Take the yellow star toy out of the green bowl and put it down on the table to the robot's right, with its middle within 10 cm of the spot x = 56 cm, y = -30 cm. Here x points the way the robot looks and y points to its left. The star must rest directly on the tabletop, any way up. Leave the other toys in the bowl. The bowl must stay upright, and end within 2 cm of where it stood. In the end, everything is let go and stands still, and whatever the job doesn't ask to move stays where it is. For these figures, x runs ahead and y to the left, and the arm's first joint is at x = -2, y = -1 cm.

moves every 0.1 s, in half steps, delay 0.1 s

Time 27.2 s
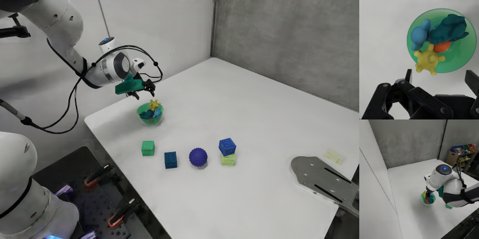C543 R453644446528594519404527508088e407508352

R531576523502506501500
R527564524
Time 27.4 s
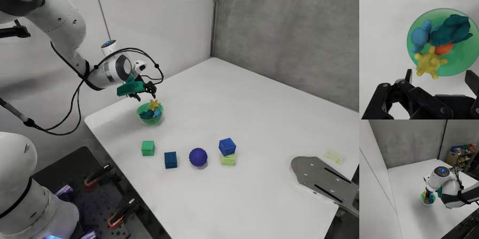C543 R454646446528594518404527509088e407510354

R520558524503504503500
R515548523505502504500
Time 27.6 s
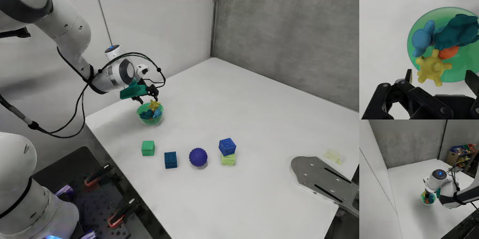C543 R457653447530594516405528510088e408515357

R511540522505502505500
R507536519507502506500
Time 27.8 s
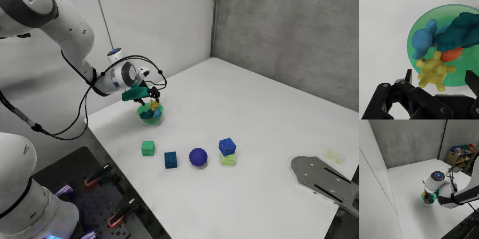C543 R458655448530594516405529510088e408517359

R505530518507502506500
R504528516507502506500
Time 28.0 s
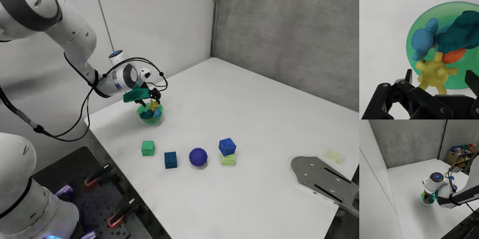C543 R459658448530594516405529510088e409520361

R502524515505502505500
R503524513504502507500
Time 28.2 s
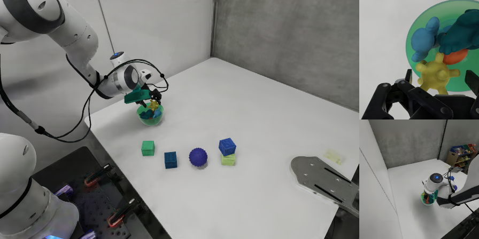C543 R460660449531594516405529510088e409521361

R503524513506502508500
R503520511506502508500
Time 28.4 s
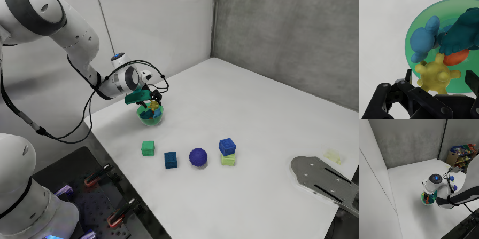C543 R460662449531594516405529510088e410523362

R501514511507500506500
R499508510505500505500
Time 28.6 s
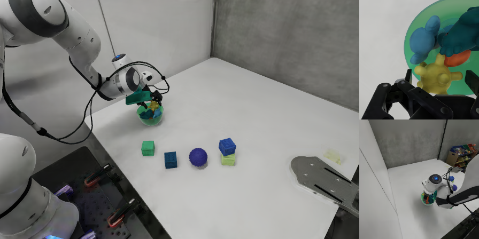C543 R460663450530594516405529510088e410524363

R495504509505500505500
R496504507505500505500
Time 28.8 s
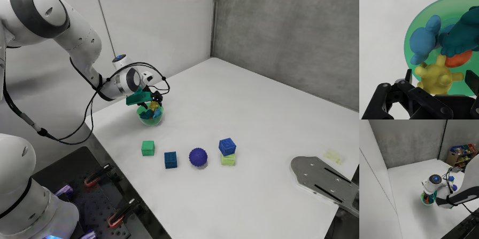C543 R460663450530594516405529510088e410524363

R496504507505500505500
R496504505505500505500
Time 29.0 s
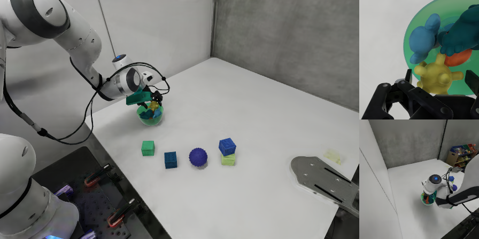C543 R460663450530594517405528511088e411524363

hold
hold
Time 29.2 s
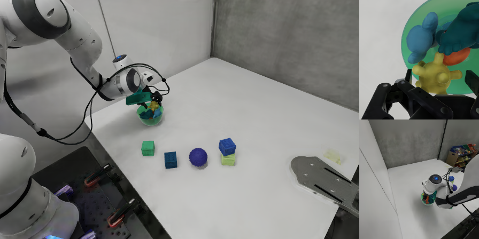C543 R460664451529594518404527512088e411524363

hold
hold
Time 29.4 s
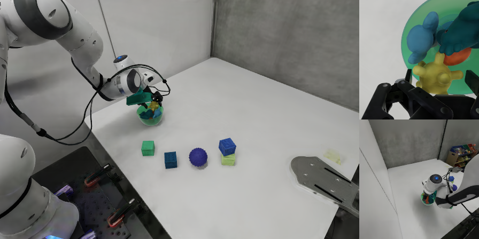C543 R460664451528594519404526512088e412525363

hold
hold
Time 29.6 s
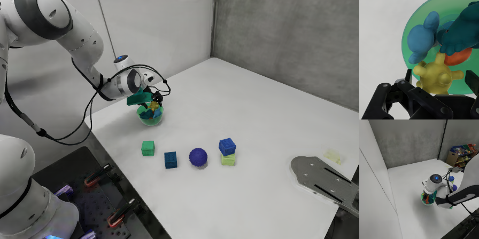C543 R460664451528594519404526512088e412525363

R499498498498500499460
R501498498498500499460
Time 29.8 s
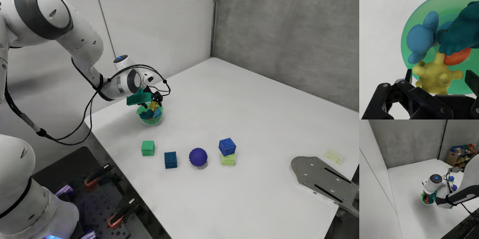C543 R460664451528594519404526511086e412525363

R501498498498500499460
R501498498498500499460
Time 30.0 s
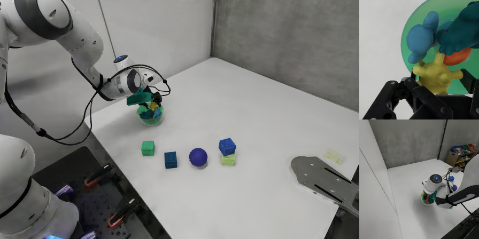C543 R460664451528594519404526511069e412525363

R501498498498500499460
R501498498498500499460
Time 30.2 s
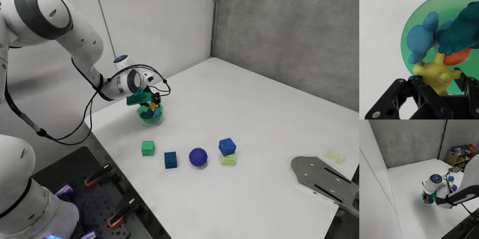C543 R460664451528594519404526511056e412525363

R501498498498500499460
R501498498498500499460
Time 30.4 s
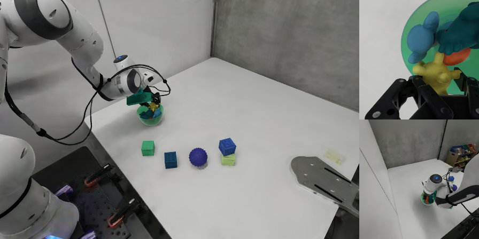C543 R460664451528594519404526511056e412525363

hold
hold
hold
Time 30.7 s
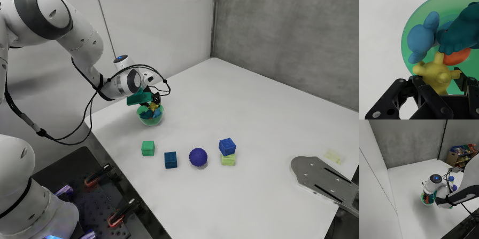C543 R460664451528594519404526511055e412525363

hold
hold
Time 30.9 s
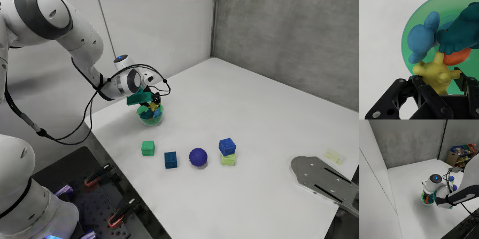C543 R460664451528594518404526511056e412525363

hold
hold
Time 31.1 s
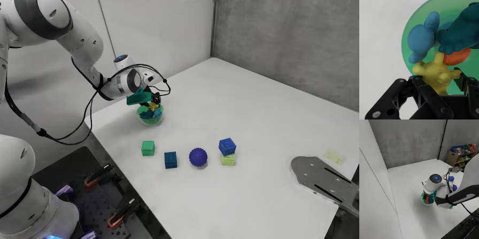C543 R460664451528594518404526511055e412525363

hold
R499484498
R499470498
R499436498
R499406498
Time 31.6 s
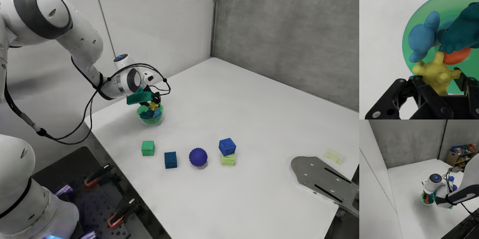C543 R460663451528594518404526511055e412524363

R506386485
R513376468
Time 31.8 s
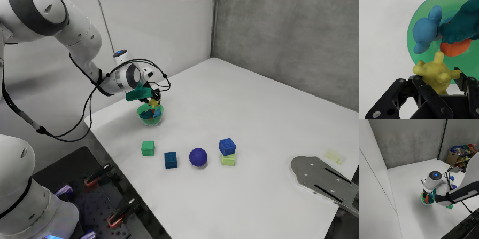C543 R461657453528594518404526511055e412520361

R508410463
R503446466
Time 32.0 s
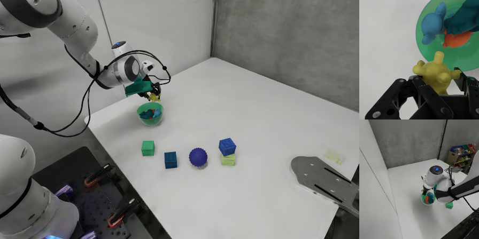C543 R462648453528594518404527511055e412515357

R495478472
R494498478
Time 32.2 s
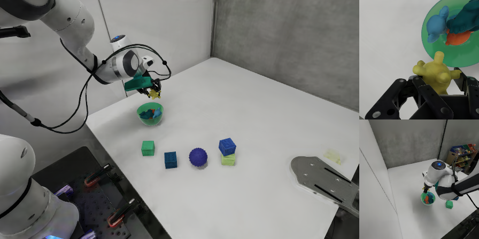C543 R463643451528594518404526512055e412512355

R497504482
R497502489
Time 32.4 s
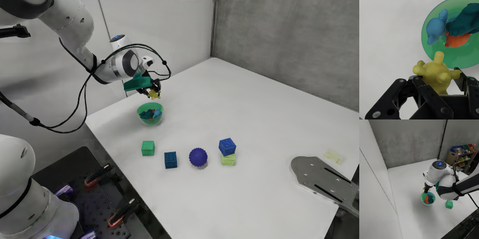C543 R462643450528594518404526511055e412511354

R498498493
R499494498
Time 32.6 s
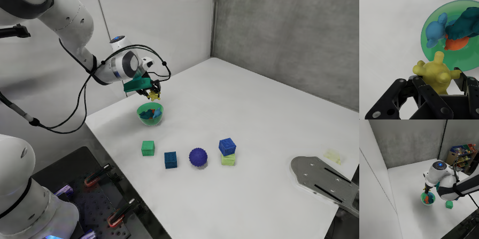C543 R462644449528595517404526511055e412511354

R499492502
R499494502
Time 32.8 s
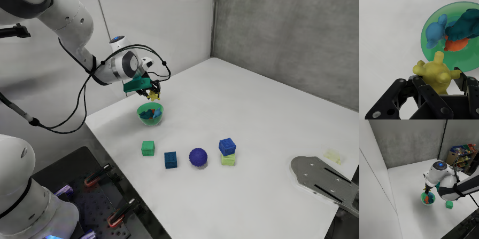C543 R462644448528595517404526510055e412510354

hold
hold
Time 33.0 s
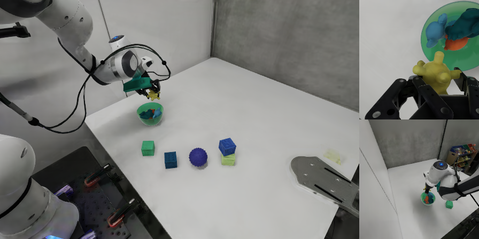C543 R462643448528594518404526510055e412510353

hold
hold
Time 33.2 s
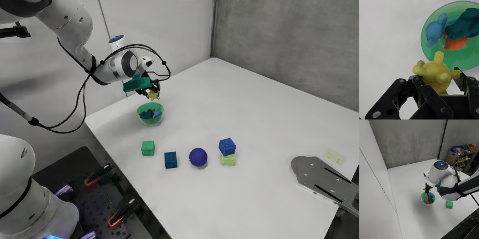C543 R462643448528594518404526510055e412510353

hold
hold
hold
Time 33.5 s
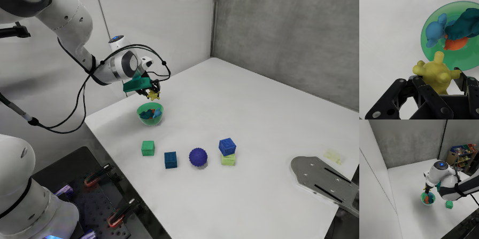C543 R462643448528594518404526510055e412510353

hold
hold
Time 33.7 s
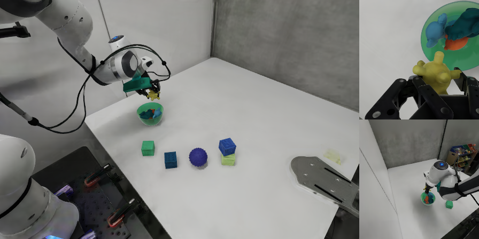C543 R462643448528594518404526511055e412510353

hold
R520502479
R539500457499500504490
